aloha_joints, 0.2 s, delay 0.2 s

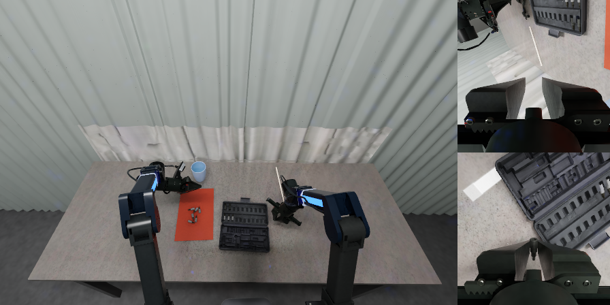R joints 8 119 68 -32 -15 45, 363 -162 90, 6 28 -96, 60 76 26, 11. L joints 11 128 97 -54 63 20, 455 183 224, 18 -87 -46, 30 50 -82, 22. Camera -56 67 1016, 67 -2 -74, -3 -100 0
[0.198, 2.235, 1.698, -0.940, 1.101, 0.350, 0.26, 0.131, 2.069, 1.180, -0.553, -0.262, 0.793, 0.13]

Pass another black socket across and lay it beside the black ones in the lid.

[0.007, 2.183, 1.532, -0.486, 1.049, -0.037, 0.26, 0.186, 2.130, 1.370, -0.425, -0.727, 0.399, 0.00]
